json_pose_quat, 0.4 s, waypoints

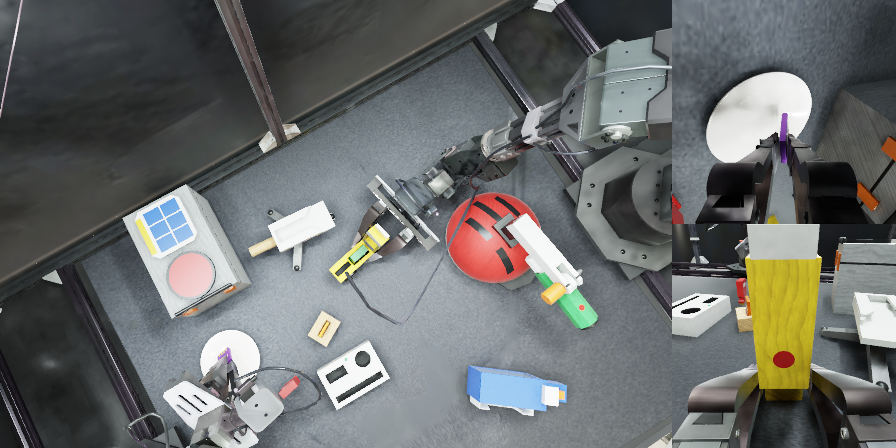R 177 -24 21, -19 97 -15, 98 19 1, 29. L 135 259 43, 53 -26 -81, 85 15 50, 4. Camera 131 52 753, 15 -8 -99, -51 -86 0
{"right": {"position": [0.177, -0.024, 0.021], "rotation": [0.501, -0.481, -0.587, -0.417], "gripper": 0.029}, "left": {"position": [0.135, 0.259, 0.043], "rotation": [0.296, 0.646, 0.698, 0.087], "gripper": 0.004}}

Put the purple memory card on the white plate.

{"right": {"position": [0.177, -0.023, 0.021], "gripper": 0.000}, "left": {"position": [0.138, 0.261, 0.036], "rotation": [0.291, 0.640, 0.706, 0.087], "gripper": 0.000}}
